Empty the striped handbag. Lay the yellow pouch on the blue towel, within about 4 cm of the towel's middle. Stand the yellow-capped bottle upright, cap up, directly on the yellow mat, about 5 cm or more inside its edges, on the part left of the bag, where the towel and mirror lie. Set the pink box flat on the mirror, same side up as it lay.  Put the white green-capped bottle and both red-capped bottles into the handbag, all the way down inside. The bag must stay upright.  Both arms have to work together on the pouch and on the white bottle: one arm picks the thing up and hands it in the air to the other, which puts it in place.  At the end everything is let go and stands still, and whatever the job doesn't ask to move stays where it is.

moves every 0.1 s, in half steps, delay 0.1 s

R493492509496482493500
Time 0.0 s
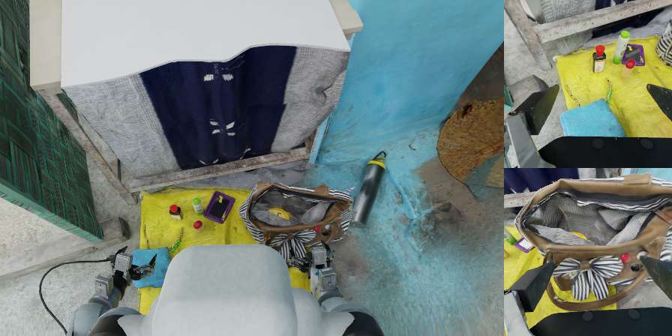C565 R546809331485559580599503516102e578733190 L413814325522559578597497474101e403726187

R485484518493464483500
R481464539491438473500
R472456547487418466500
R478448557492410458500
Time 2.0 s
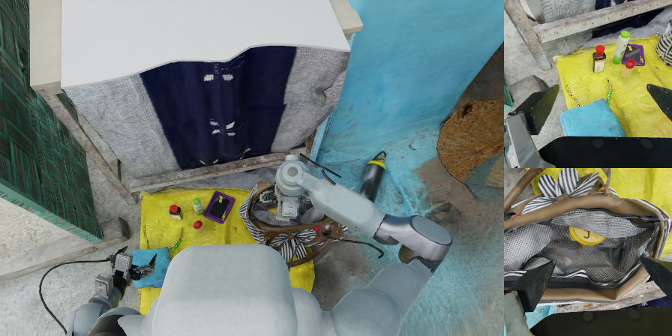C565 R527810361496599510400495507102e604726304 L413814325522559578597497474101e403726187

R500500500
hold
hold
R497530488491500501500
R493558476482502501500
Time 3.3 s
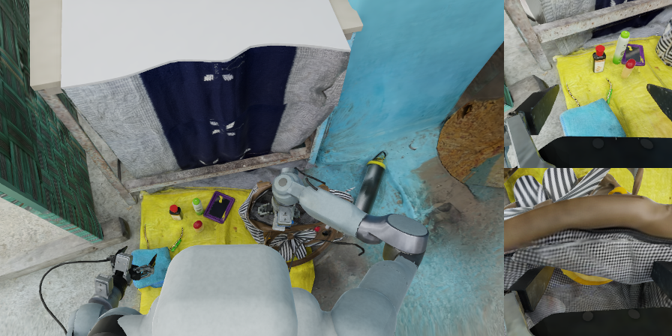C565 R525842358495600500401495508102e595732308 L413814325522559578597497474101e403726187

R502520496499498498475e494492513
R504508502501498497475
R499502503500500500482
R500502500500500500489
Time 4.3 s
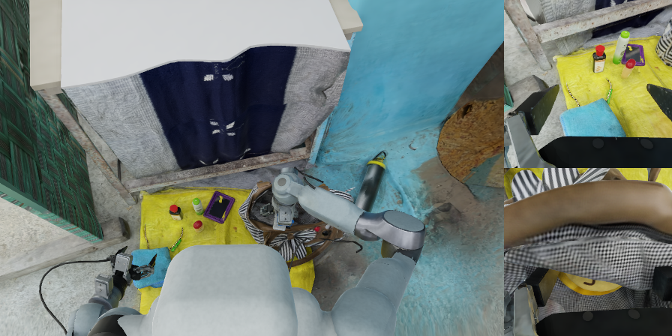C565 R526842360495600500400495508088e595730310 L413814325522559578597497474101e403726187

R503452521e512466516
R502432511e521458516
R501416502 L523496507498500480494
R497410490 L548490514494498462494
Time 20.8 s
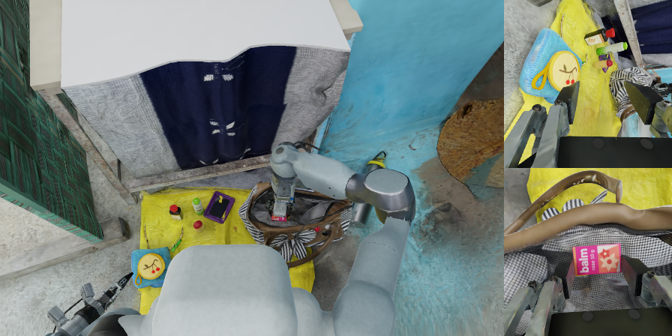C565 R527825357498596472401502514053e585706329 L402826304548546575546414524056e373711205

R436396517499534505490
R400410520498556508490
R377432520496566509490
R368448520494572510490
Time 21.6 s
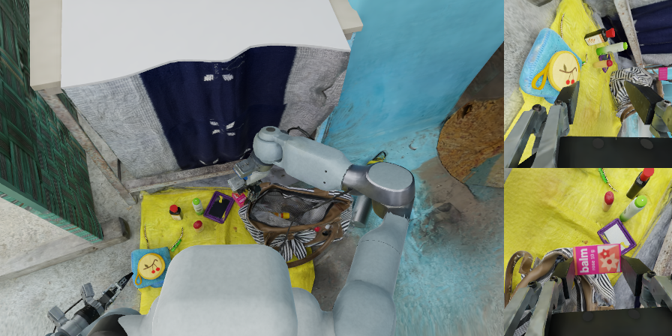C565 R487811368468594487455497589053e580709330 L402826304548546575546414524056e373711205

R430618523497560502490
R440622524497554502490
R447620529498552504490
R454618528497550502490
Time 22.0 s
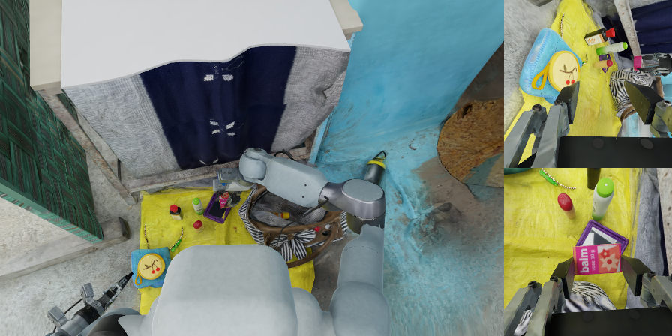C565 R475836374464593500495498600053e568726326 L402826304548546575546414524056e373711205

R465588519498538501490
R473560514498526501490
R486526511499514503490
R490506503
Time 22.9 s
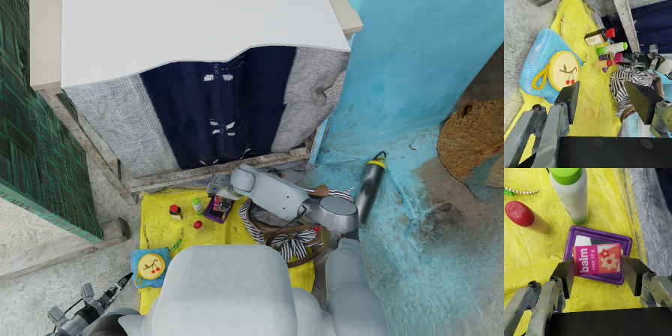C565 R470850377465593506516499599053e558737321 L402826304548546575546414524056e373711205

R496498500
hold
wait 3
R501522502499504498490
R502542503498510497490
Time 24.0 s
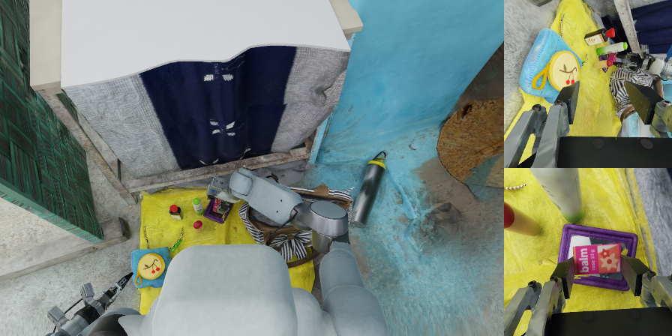C565 R469860378466594508521499598053e551741319 L402826304548546575546414524056e373711205

R505514501499500498516
R506508499499500498516
R504504500499500498513
hold
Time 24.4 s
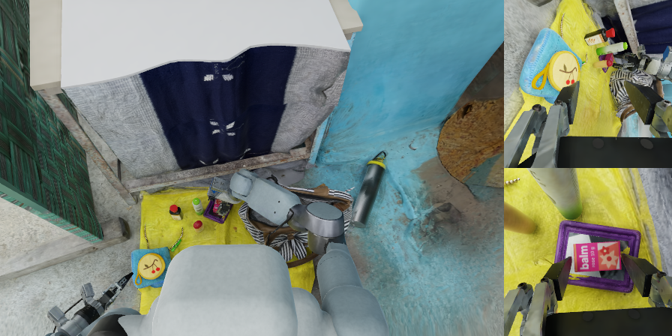C565 R470861378466594508522500598067e550741319 L402826304548546575546414524056e373711205

hold
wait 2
R503474501
R504446500
R507408500502498503500
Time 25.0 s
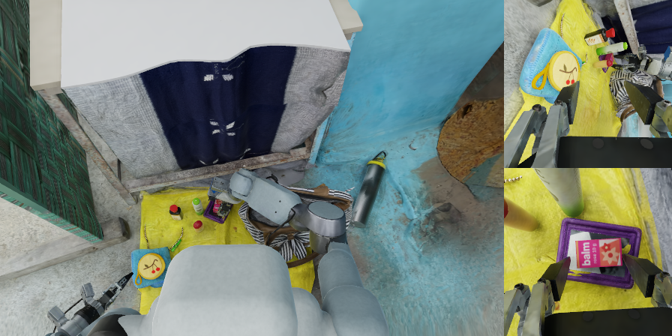C565 R472857378468594507522500598068e555739319 L402826304548546575546414524056e373711205

R510386494502494508500
R525374487502488511500
R536370479501482513500
R546370480503482512495
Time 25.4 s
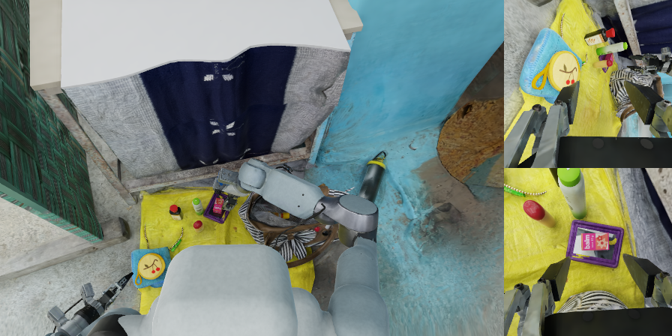C565 R479834375462593505515501599068e574730321 L402826304548546575546414524056e373711205

R548372479503482512495e601422498
R559380474503484510491e597418491
R578394475505484504494
R597428468505488497488
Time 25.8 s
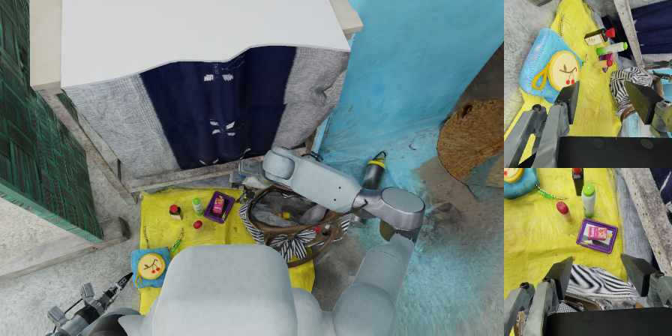C565 R493810371457590502504500600060e595716318 L402826304548546575546414524056e373711205

R613454470508492493491
R616488468506498487486
R614508472507502484490
R581512475505500488490
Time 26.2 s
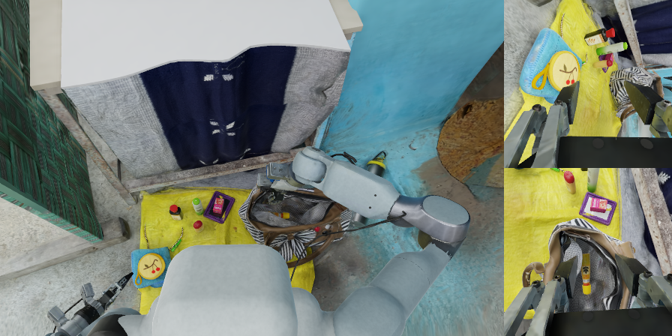C565 R517806366465593506502494600044e610707309 L402826304548546575546414524056e373711205

R558508484503500493494
R524502493
R508502498
hold
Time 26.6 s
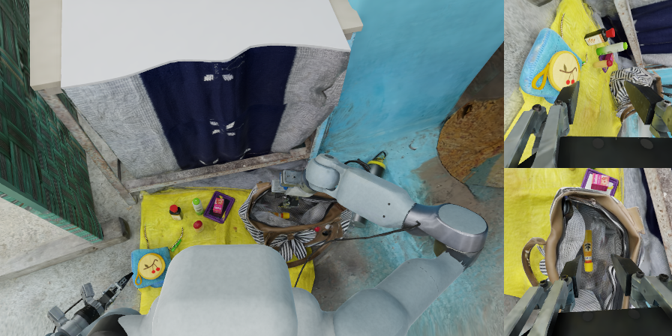C565 R525808365468594508502493600039e615705304 L402826304548546575546414524056e372710206

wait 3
R499526494502500499500 L518500522497510511500
R501552490 L533498543492522521500
R504588479502498499500 L560486581488536535500
R508606482504498500500 L576486601485546546500
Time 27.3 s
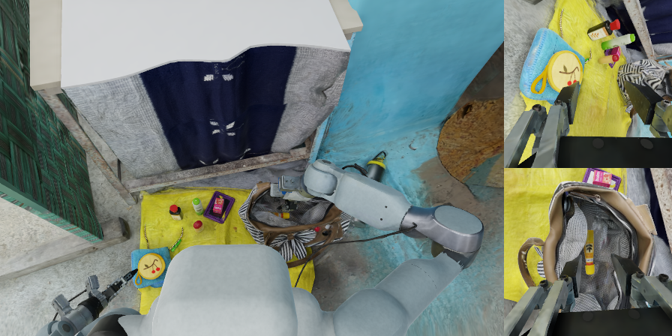C565 R524817363467594510501490599039e613709304 L406829311548561563563426523056e368709214

R507606484 L594472619487552545500
R504596495501500497500 L595476618487550545500
R502584511 L593478622494546545500e505590602
R500580512 L593478626498544543500
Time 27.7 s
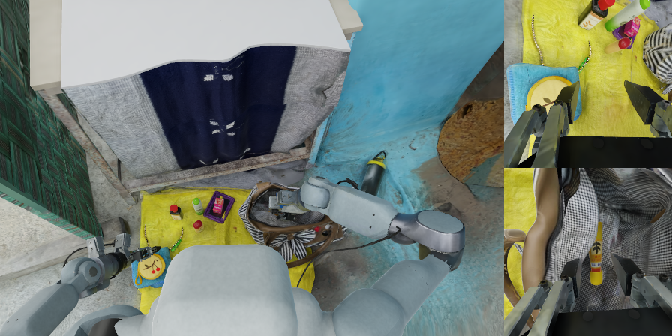C565 R523837362467594511500488599039e609717305 L422827333540584538590456502056e363715236

R504560514 L593480629500538539500
R505544509 L591480634506536538500
R504532507 L578488619505534539500
R500528504 L570494614503534540500e535460723
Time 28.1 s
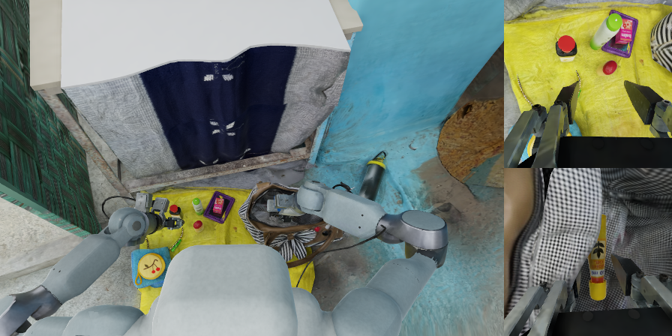C565 R523846363468594511500488599039e604722307 L440825356523593529596482479056e369727266

R502518503500502500462 L551492593505526532500e539456675
R504508502500502500462 L527492570505518525500e535462619
R504502502500500500474 L504502530501508513500
R504502502500500500478 L499500510
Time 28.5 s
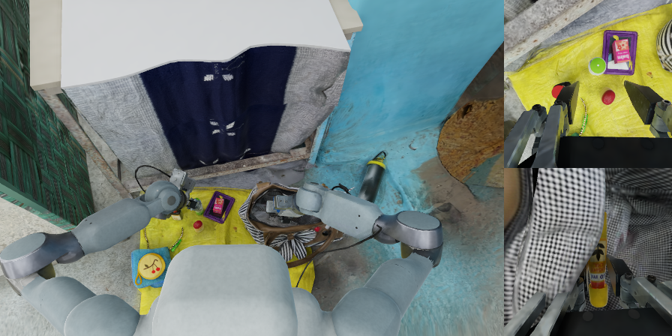C565 R523848364468594511500488599023e602724307 L449824370512595529594499465056e375722292

R504502502500500500478 L491502501
R504502502499500498478 L496500500
L496500500
L496500500
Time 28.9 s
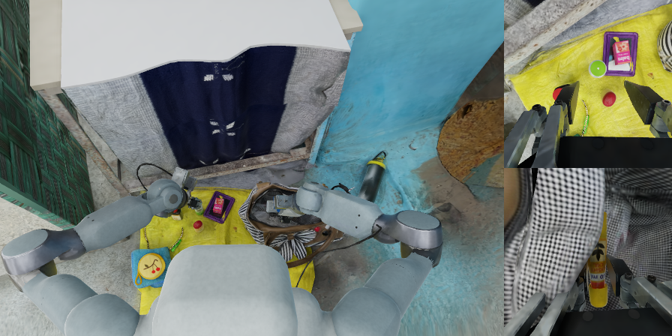C565 R523848364468594510500489599023e602724308 L449824369511595529594499465056e375722294

L497500502
hold
hold
hold
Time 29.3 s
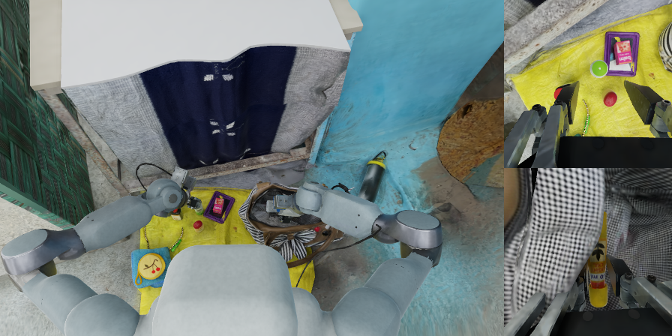C565 R523848364468594510500489599023e603723307 L448824370511595529594499465056e376722294

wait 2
R506476494 L503522505
R507450489 L505542513
R503426482 L508562514
R495416480 L506570518e528506535
R493404481 L503560512e524494537
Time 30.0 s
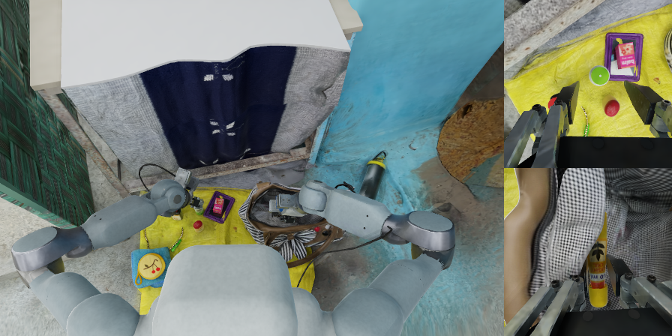C565 R526837360470595510501489599023e609717305 L450835372512595529594498465056e379724297

R493396483 L497540514
R482386481509490504490 L499530510
R471380475515482505490 L502528508
R445410465531458505490 L501520502500500500460e509484523
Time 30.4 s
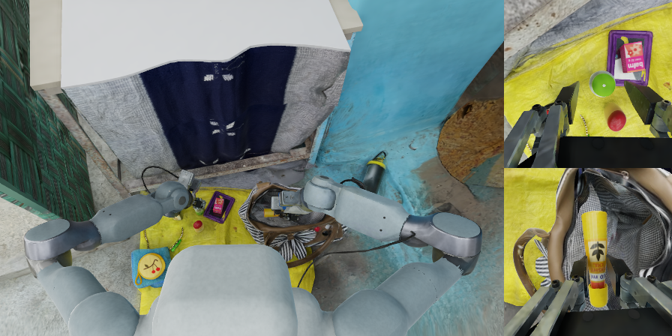C565 R525816356468594513495485599023e616708301 L450841375511595529594499466056e383724302

R425440468546438507490 L502508499500500500460e504474526
R416468448545434506490 L499498505501500502471
R424476454548436502490e505506488 L502500503502500499484
R420488455548436499490e496516500 L503500501502500499484
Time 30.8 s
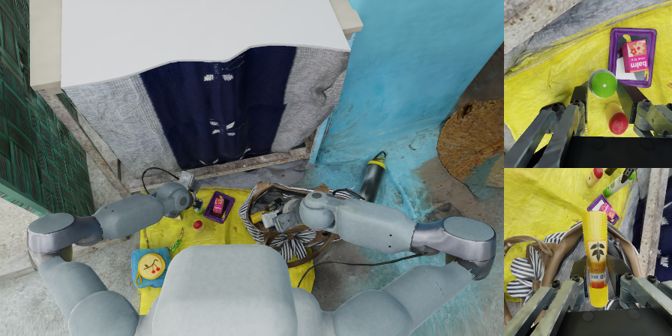C565 R510807352456585530454450574023e618705299 L450843375511595529594499466033e384721305

R421500456549438496490 L502500499500500500484e503480517
R416514457552440490490 Le504474523
R418524460552442486490
R418536460553444483490
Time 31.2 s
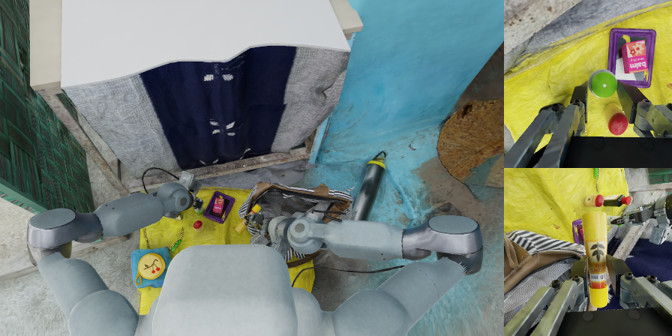C565 R493809346446574540427435522023e612711304 L450843375511595529594500466033e384719307

R424546470556448481490e438552544
R428558468558452480490e431564536 Le504478519
R431564469558454480490 Le505474520
R433576470562458479490
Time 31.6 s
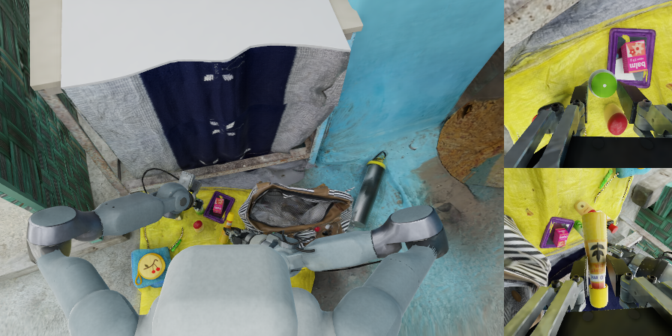C565 R477818341439561550421450465023e598723311 L450843375511595529594499466033e384718308

R439584476568462481490e415596494
R449604472567470484490e421620454
R459618478567478488490
R470598485553484492490 Le505480516
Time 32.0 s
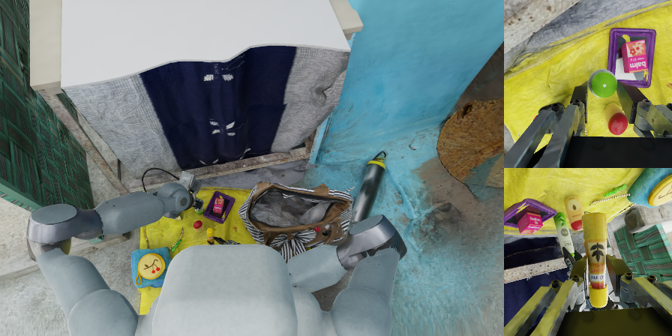C565 R463834336429537561431486429023e581741308 L450843375511595529594499466033e385716309

R486578492539490491490e452574431 Le506480518
R500540504520496495490e488542449
R509520507
R503500510
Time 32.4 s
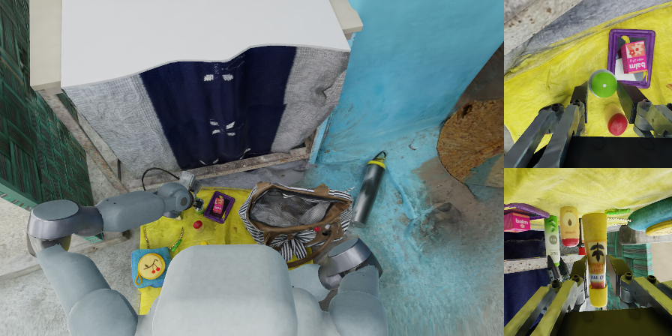C565 R461844334427529562435500424023e572753300 L450843375511595529594499466033e385715311

R501498506
R502498503
hold
hold
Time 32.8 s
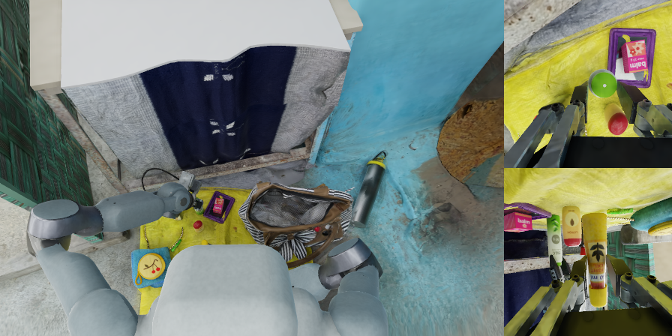C565 R461844335427529563435500424023e572753300 L450843375511595529594499466033e385714311

hold
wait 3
R500522500
R501544502
R500548500e488534452
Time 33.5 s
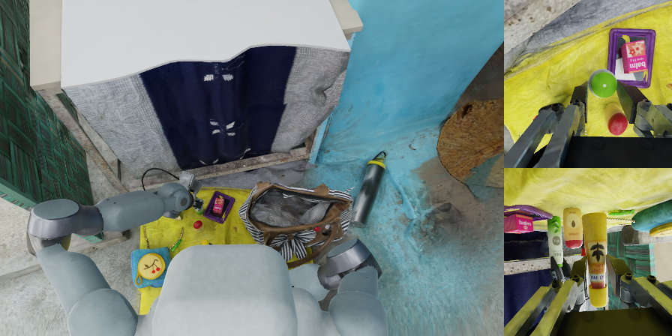C565 R461847335427528562435500424023e571754298 L450843375511595529594499466033e385714311

R502540499e498532445
R508532502
R505526501
R497512499500502500536e499516468
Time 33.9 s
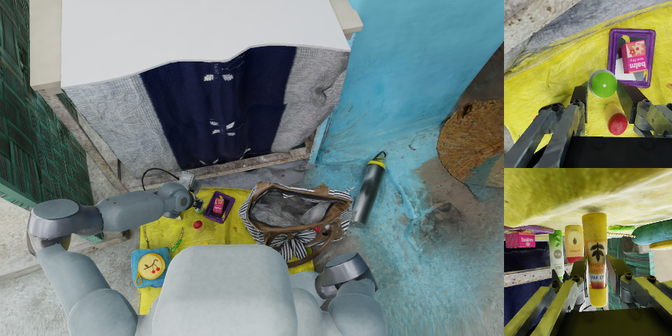C565 R461854335428529563435501424023e570759291 L450843375511595529594499466033e385714311

R499506498500502500536e508514463
R504506500500502500530
R504506500499500498512
R501504497
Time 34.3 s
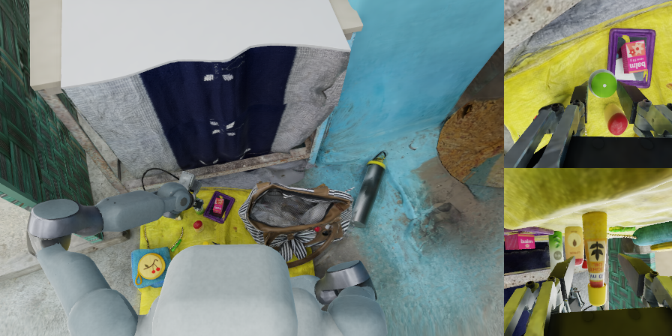C565 R461854336428529563434501425057e570760287 L450843375511595529594499466033e385714311

hold
hold
hold
R512478488 L498474501
R523454480 L498448501
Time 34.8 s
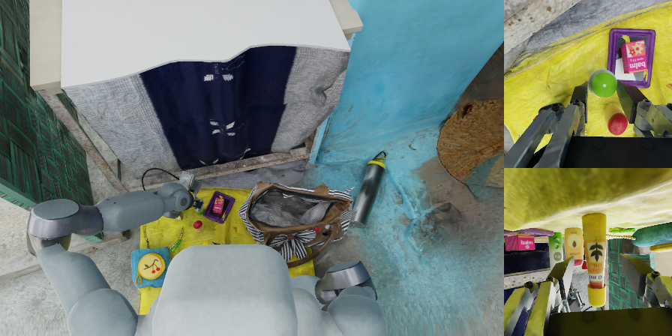C565 R462853335428529563434501425058e574759287 L450841374511595528594499466033e383713309

R527432475495502503500 L505424497514506489490
R523416472491502508500e586470477 L513416487528512476490
R518402492463510520500e598458472 L516434465539520463490
R519396517435520532500 L525448455550524454490
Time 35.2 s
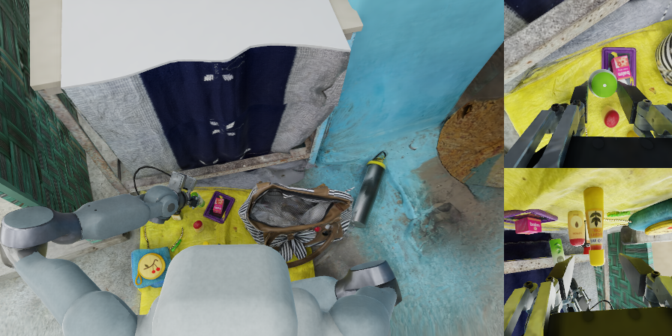C565 R468842331429533562432493427058e587753286 L452827375525587543591494460033e375708302

R506376534424524540500 L517462439550526454490
R505376539420528541500 L519464438550526454490
R506382541422532537500e559452486 L516460441549530457490e485532444
R507392543423534534500e544464483 L513462439550534463490e498548457
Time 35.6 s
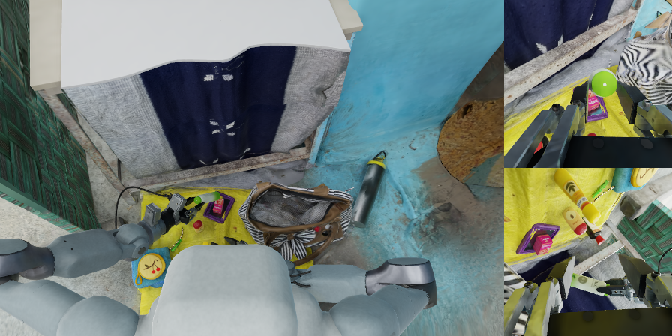C565 R474821338431552550429436470058e604741285 L460813364566543561573484433033e365710284

R509406543421538531500 L510462446546532472490
R512416548422540525500 L515466447540534481490
R512424551424542524500 L514470461530528487490
R514434547424546522500 L505480476522518489490
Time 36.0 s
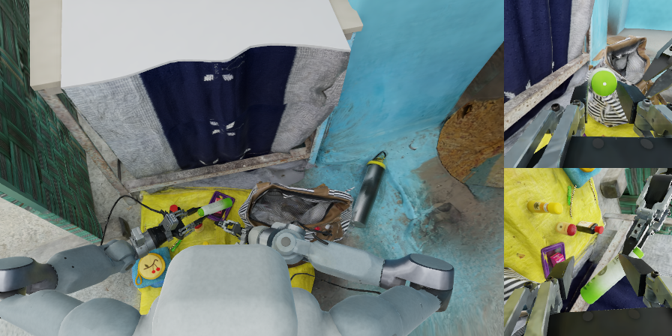C565 R476806345432566534445425537058e608737285 L465804353586513550551496414033e366719276

R513448541430546519500 L498488489513506495490e510552431
R505456536436544517500e476524503 L490500503
R507474528455534510500e478524499 L493502504
R505484520469524507500
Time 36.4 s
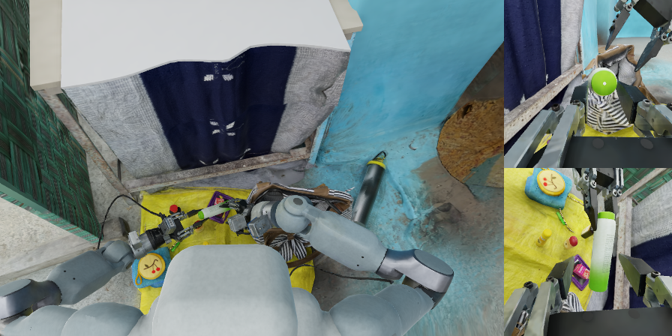C565 R479797351433571522472448580058e606738286 L465802352587508548548500412033e367727266

R501494506483510503500 Le504510484
R500498507 Le504510484
hold
hold
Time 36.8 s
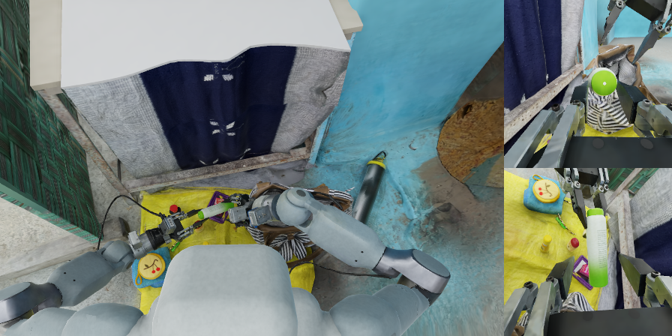C565 R479797352433572520476454585058e605740287 L465803352587508548548500412033e367728265

hold
hold
hold
hold
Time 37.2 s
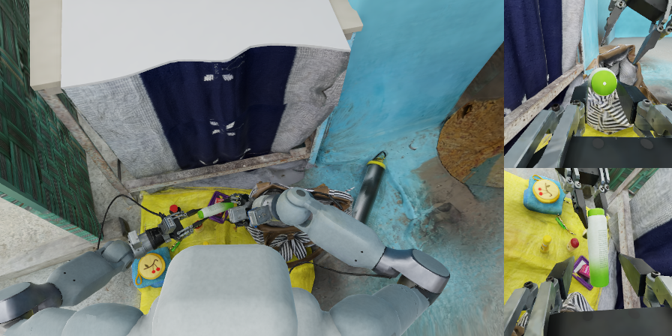C565 R479796352433572520476454585058e605740287 L464802352587508548548500412033e367728264

hold
hold
R484514505
R468528509
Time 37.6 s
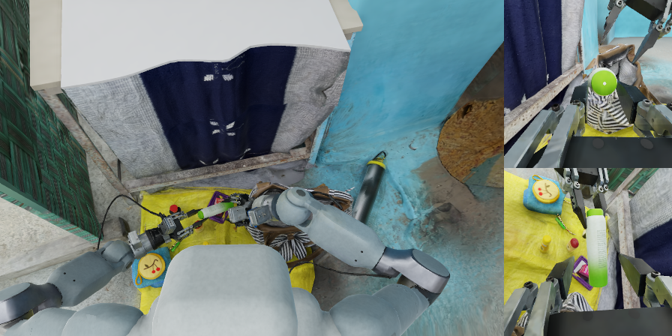C565 R478797352433572520476454585058e604740287 L464802352587508548548500412033e368728264

R463540508
R464544510
R473536509
R478528506
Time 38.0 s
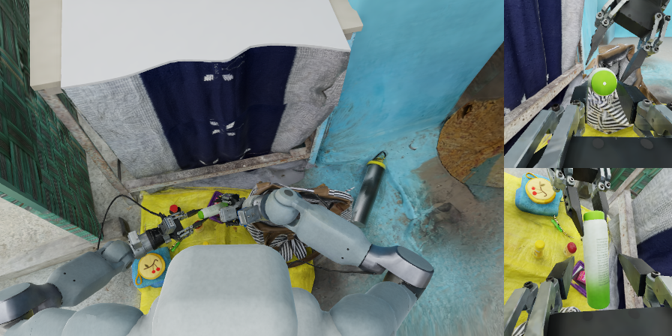C565 R470804354433571520476454585058e597745290 L465802352587508548548500412033e368728264

R490516503500500500460
R497508499500500500460
R502506499500500500470
R502504499500500500484
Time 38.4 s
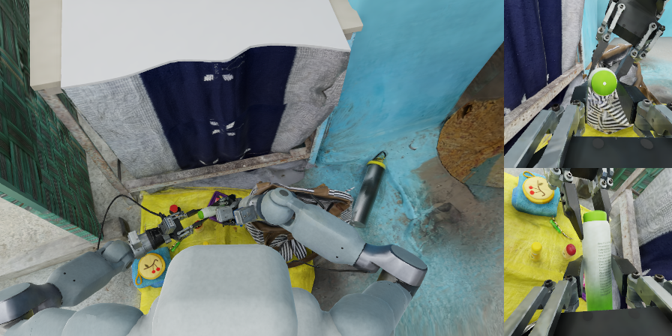C565 R468806355433571520476453585033e595746291 L464802352587508548548500412033e368728264

R502504499499502498484
R502504499499502498484
hold
hold
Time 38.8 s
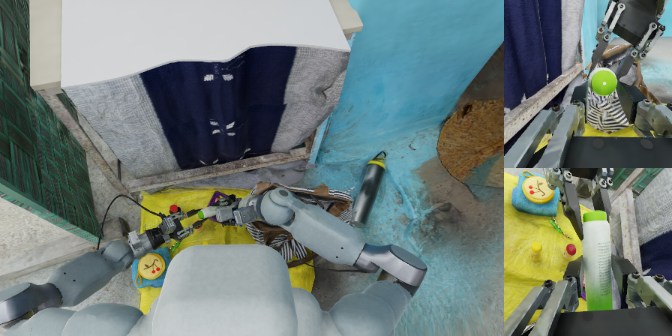C565 R468806355433571520476454585033e595746291 L464803352587508548548500412033e368728264

hold
L500498500500500500526
L499498498500500500526
L473496486500500500521
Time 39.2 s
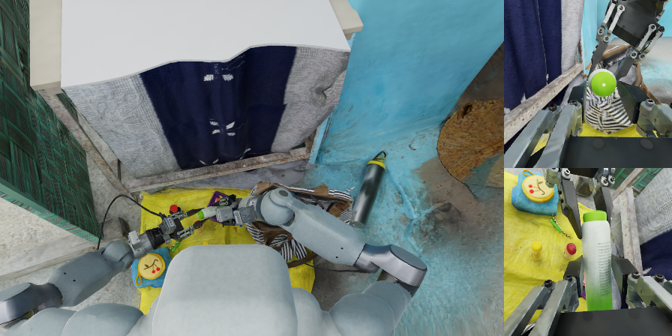C565 R469806355434572520476454586033e595746291 L465802352587508548548500412052e367727263

L449498472500500500506e489488462
R528492500495506491490 L440532477483494522500e474462453
R557488499488512484490 L441560491468486544500
R595474504480518477490 L464568505463486555500
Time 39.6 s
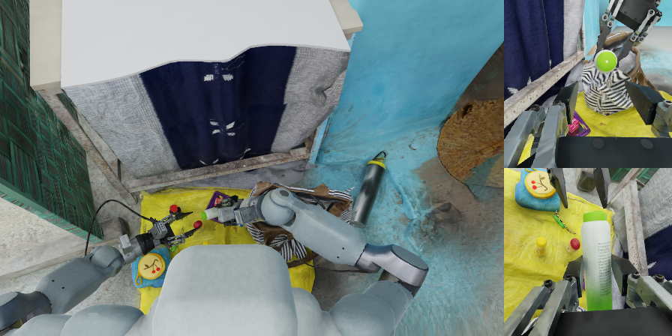C565 R475807354439577519477460589033e598743291 L452810348582529550553498415057e364722259

R622468506474524471490 L491580512459486557500
R637476516472530472490 L494584517461488556500
R635488515471532475490 L484590516461488556500
R633508521472532480490e527476491 L486570515472492542500
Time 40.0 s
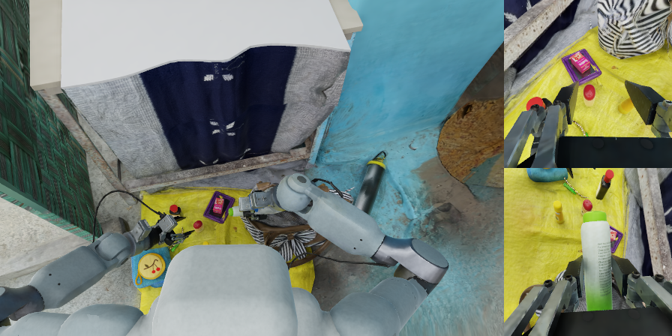C565 R503804354460591510491485599033e604737291 L446831350553575540563497422057e363719261

R625516526473532486490e513500478 L495546515481496527500e527546526
R598520521479526492490 L492526510490496515500e517528509
R564514513485520498490e486530476 L499506505
R527506507493510500490 L495502499
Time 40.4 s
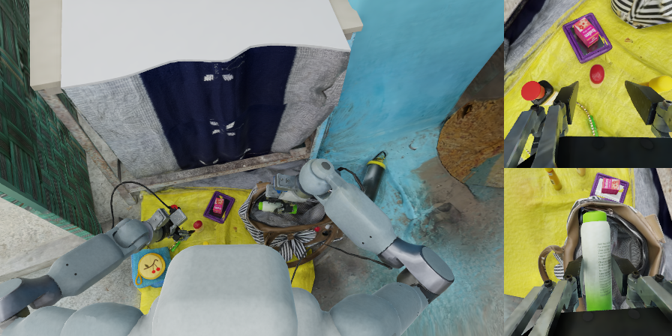C565 R523807358468595502508501600033e605739288 L446837351543583535565499424057e366725266

R508500505 L496502500
R496498500 L496502500
L496500500
hold
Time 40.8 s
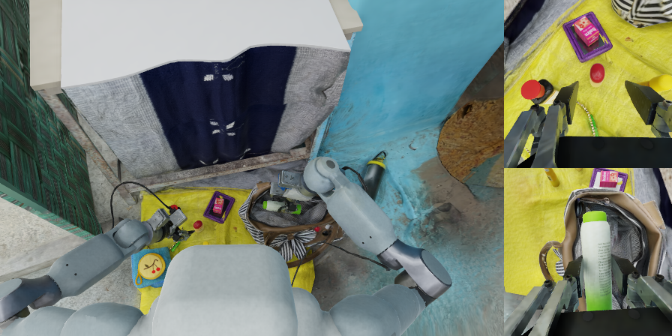C565 R524808358468595501510502600033e604740287 L446837351542584535565499424057e366725266

hold
hold
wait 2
R498528501 L511528510
R497556502499502498490 L523558519
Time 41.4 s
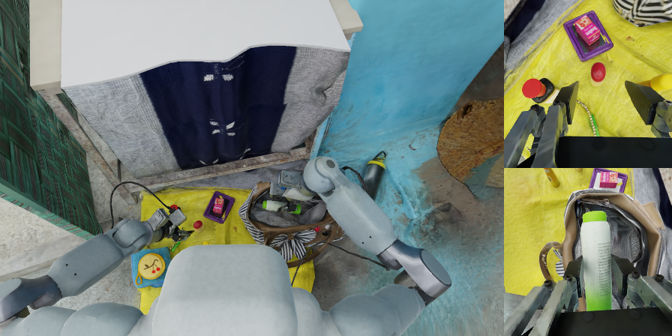C565 R524809359468595502510501600033e603741286 L446839352542584535565499424057e368727267

R495584496496506498490 L528568520
R492596495496506498490 L519566521
R494600494496504498490e472526496 L513552518
R495598496496504498490e470526497 L510540513
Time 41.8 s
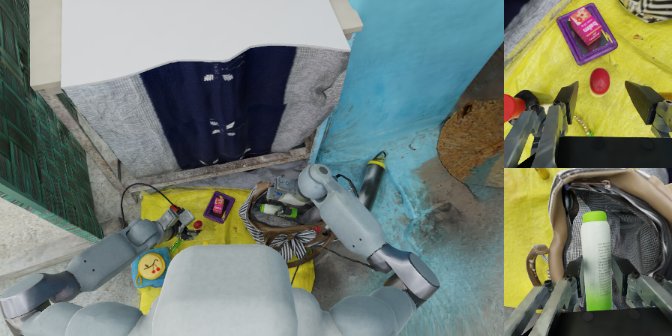C565 R522826360470595503513502599033e598746285 L451851356542584535565499424057e374735270

R499582498 L504520507501500502460
R500568500 L502506503500502500460
R502550503 L501502502500502500465
R501538502 L501500502500500500483
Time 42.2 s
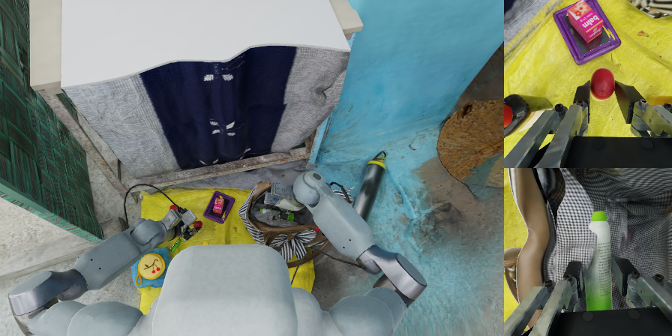C565 R522840361470595502515503599033e593750285 L452854357542584534565499424027e376737272

R498530501 L501500502500500500485
R498528501e479516496 L501500502500500500485
R500518500499500498514e483514494 L503500501500500500485
R501508497498502501505
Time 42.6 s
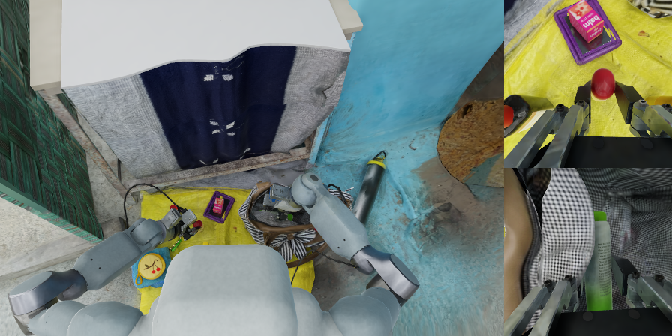C565 R521845362471596501515503599035e590752285 L452854357542584535565499424027e376737272

hold
R501502497
hold
hold
